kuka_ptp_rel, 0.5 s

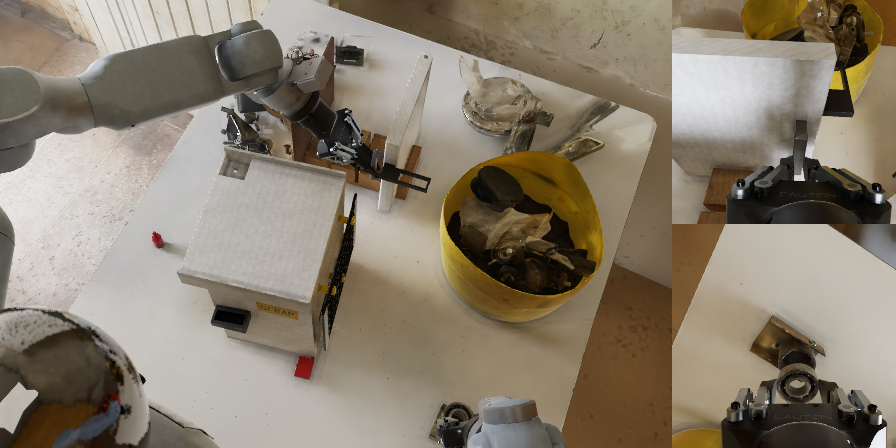R joints -76 -46 12 132 -76 14 2, 326 -280 85, 27 21 -94, -60 80 0, 47. L joints -31 -59 75 -63 -62 18 50, 635 16 111, 12 -68 -73, -98 -18 1, 12. Camera 43 -229 1156, 40 22 -89, 47 -88 0

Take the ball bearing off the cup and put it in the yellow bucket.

R: PTP_REL {A1 -0.96, A2 -3.75, A3 7.62, A4 -5.05, A5 3.59, A6 4.76, A7 1.83}
R: GRIP(1.9)
L: PTP_REL {A1 0.12, A2 0.12, A3 -0.12, A4 -0.22, A5 0.21, A6 -0.19, A7 -0.30}
L: GRIP(29.9)
